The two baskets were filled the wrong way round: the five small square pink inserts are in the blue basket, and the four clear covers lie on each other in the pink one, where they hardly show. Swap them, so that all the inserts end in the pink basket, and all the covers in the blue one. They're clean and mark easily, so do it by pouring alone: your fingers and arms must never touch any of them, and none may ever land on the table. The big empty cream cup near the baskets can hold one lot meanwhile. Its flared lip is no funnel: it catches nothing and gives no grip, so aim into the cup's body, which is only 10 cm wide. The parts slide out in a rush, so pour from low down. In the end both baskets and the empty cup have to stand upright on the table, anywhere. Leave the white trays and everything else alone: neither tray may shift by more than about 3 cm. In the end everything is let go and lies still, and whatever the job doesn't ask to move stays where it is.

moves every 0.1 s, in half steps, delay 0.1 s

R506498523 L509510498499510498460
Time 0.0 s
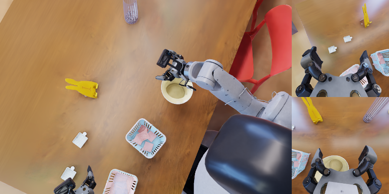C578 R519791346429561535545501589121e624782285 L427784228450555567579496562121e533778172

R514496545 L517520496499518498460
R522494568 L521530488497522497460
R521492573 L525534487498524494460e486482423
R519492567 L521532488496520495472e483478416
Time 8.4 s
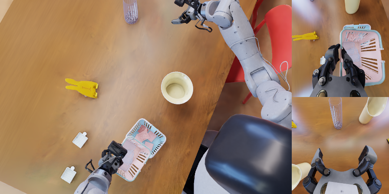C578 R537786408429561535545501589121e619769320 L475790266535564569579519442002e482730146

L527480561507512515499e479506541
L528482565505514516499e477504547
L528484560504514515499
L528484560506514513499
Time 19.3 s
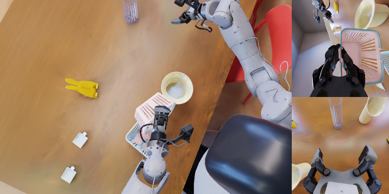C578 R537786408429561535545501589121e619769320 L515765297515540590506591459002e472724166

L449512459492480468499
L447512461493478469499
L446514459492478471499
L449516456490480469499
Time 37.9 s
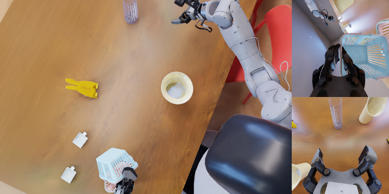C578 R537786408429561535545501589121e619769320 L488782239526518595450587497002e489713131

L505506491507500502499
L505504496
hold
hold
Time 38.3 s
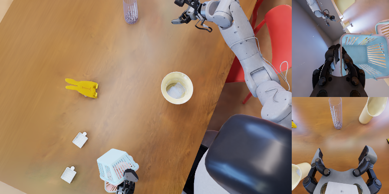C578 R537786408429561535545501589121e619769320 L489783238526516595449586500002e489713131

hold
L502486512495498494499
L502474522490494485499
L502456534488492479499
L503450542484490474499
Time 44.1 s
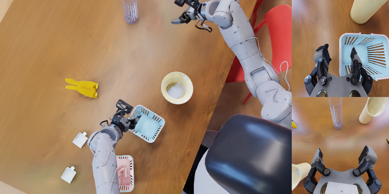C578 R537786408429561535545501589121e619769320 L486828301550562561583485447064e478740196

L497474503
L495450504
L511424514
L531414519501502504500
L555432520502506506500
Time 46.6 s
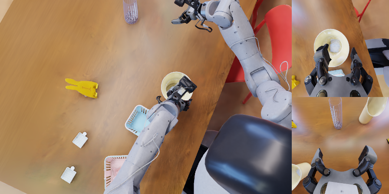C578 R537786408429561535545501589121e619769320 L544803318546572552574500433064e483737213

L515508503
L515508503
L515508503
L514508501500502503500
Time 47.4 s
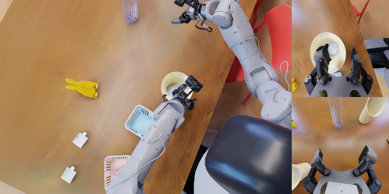C578 R537786408429561535545501589121e619769320 L549805319545573551573502432064e485739215

hold
hold
L498510501
L498522504
L500530503
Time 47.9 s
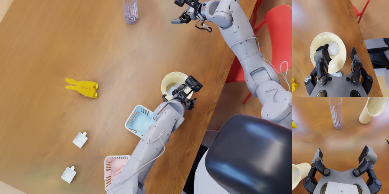C578 R537786408429561535545501589121e619769320 L548807320545573551574502432064e486740215

L500532500
L500528500
L502518499
L502514499
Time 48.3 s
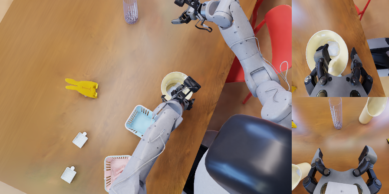C578 R537786408429561535545501589121e619769320 L548812320545573551574502432064e487741216

L503514500
L502516499
L502514499
L500516500
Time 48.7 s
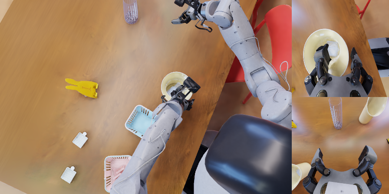C578 R537786408429561535545501589121e619769320 L547815320545573551574502432064e488742216

L501516502
L503510500
L503504497e503510495
L503500497e502510493
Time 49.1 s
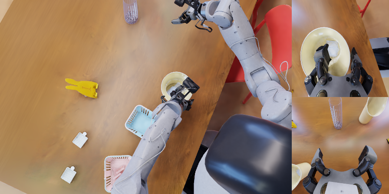C578 R537786408429561535545501589121e619769320 L547817320545573551574502432064e489743216

hold
hold
hold
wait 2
L500500500502500499460
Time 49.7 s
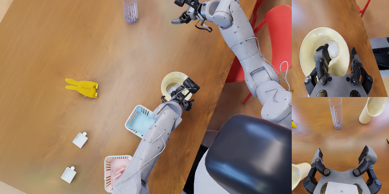C578 R537786408429561535545501589121e619769320 L548816320545573551574502432064e489744215

L500500500502500499460
L500500500500500500460
L501498502500500500466
L501500502500500500478
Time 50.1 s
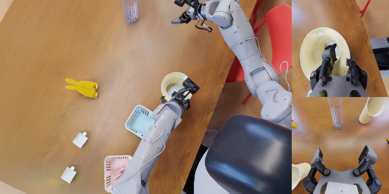C578 R537786408429561535545501589121e619769320 L548817320545573551574502432008e489744215

L501500502500500500493
L501498502500500500493
L498500501500500500493
L499474498500496497493
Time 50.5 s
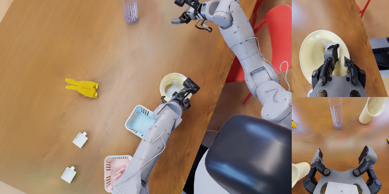C578 R537786408429561535545501589121e619769320 L548817320546573551573502432008e489744215

L499448496499494496493
L496438493494486487493
L491442489489478478493
L486454486485474476493
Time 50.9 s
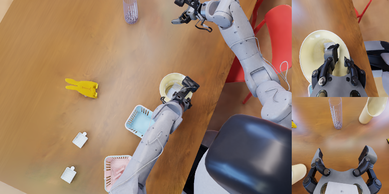C578 R537786408429561535545501589121e619769320 L547807317547571552580491440008e486743212

L485460484485474476493
L492476491493486485493e498514478
L497492497499496496493e502512490
hold
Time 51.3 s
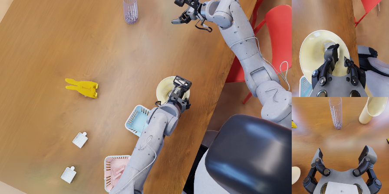C578 R537786408429561535545501589121e619769320 L545802315548569553584479451008e485744207

hold
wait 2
L495490497496494493493
L489482493491488486493
L483474488488480479493
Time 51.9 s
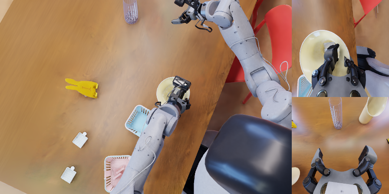C578 R537786408429561535545501589121e619769320 L544801314549569553585473455008e484745205

L480468485487476475493
L477468485487476472493
L477470485487476472493
L476474483486476473493
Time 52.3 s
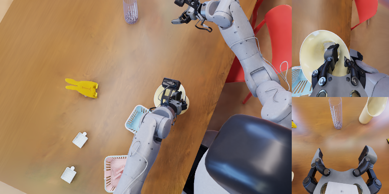C578 R537786408429561535545501589121e619769320 L540795311553564556585453474008e483747199

L475474482486476473493
L473476483487476472493
L472478482487476472493e507522461
L471482480486476473493e510522461
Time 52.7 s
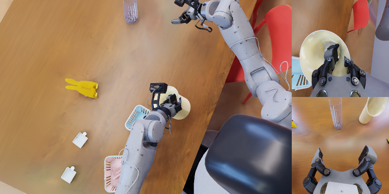C578 R537786408429561535545501589121e619769320 L535791306554560559576436495008e483749192

L471482480486476473493
L471484480486476473493
L469486478487476472493
L471490477487476472493
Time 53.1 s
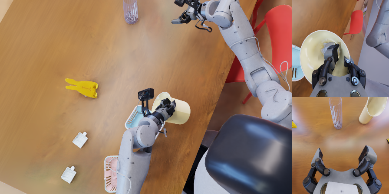C578 R537786408429561535545501589121e619769320 L530788301555555563561422515008e484752184

L470494476486474473493
L471500477487476475493
L475504479489482478493
L480506482492486484493
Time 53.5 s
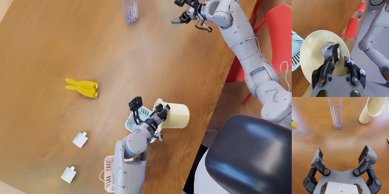C578 R537786408429561535545501589121e619769320 L524788296554551567541415532008e487755176

L484506487494488487493
L490506490496490488493e515514483
L492506491495492491493e514512486
L494504492495492491493
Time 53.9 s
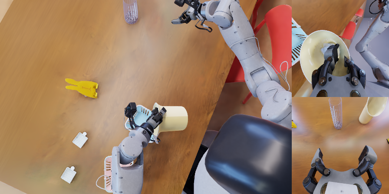C578 R537786408429561535545501589121e619769320 L522789294553550569533414538008e488756173

L494504492497492490493
L492504491497494490493
L494504492496496493493
L497502497
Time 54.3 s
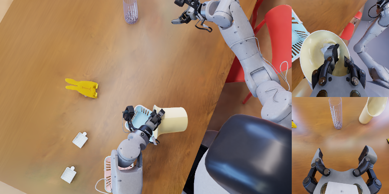C578 R537786408429561535545501589121e619769320 L521789292552549570526413541008e490757171

hold
hold
hold
hold
hold
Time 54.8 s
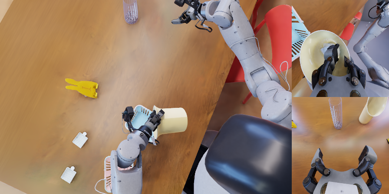C578 R537786408429561535545501589121e619769320 L521790292553549570526413542008e490757171

hold
L491506505496494493493
L481510508494490487493
L469516513491486479493
L460518514486484473493
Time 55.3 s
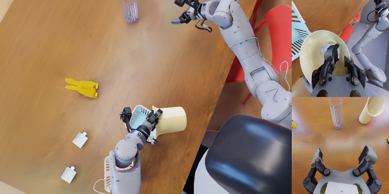C578 R537786408429561535545501589121e619769320 L518791294552547571515413546008e491758172

L455522514486484470493
L453520512489484470493
L458520509490484475493
L465518505494488477493
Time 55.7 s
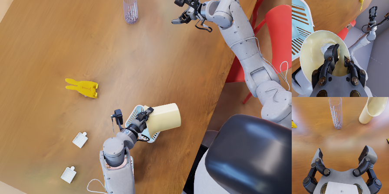C578 R537786408429561535545501589121e619769320 L509795296553542573489417555008e492760175

L474516503497492477493
L476516502498492478493
L479512499502494480493
L482512497505496481493
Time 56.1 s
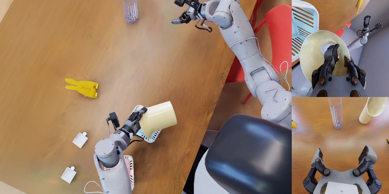C578 R537786408429561535545501589121e619769320 L505797296555535576476420555008e494762177

L483512495506496479493e516514510
L483512495506496479493e516514510
L482512494508496481493
L482512494508496481493
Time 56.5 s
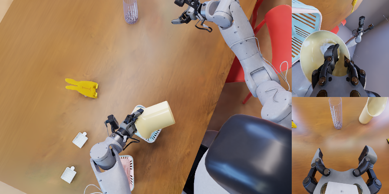C578 R537786408429561535545501589121e619769320 L501799295558521579462422549008e496764179

L485512494506498479493
L485510494508498478493
L483508495509498480493
L485506497508498481493
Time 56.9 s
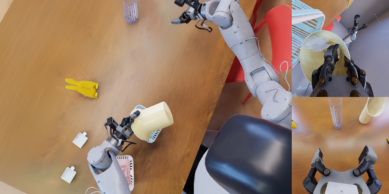C578 R537786408429561535545501589121e619769320 L499801294559508580449426544008e497765183

L490502500504500489493
L492502499505500491493
L490502498507500486493
L492504499503500487493
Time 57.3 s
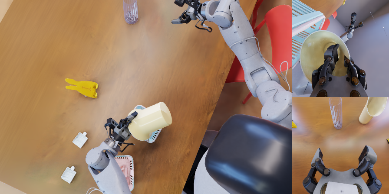C578 R537786408429561535545501589121e619769320 L497801293559501581444429542008e498764187

L490502500504500486493
L489500499507500484493
L492502499504500489493
L496500501
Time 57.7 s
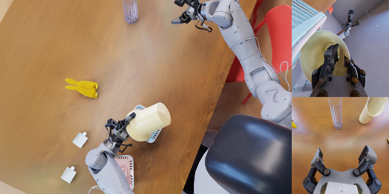C578 R537786408429561535545501589121e619769320 L496801293559493581437433539008e498764192

hold
hold
hold
hold
